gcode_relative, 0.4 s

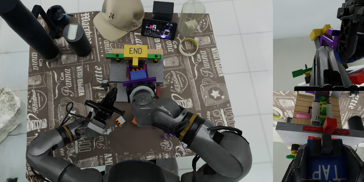R 293 6 277, 62 9 -78, -16 99 -2, 44. L 268 78 288, 55 -46 70, -38 -88 -27, 0. Camera 103 1 873, 27 2 -96, 1 -100 -2

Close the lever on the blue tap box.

T1 G91 G1 X0.6 Y5.2 Z-0.3 A0.3 B-0.1 C-4.6 S0.0
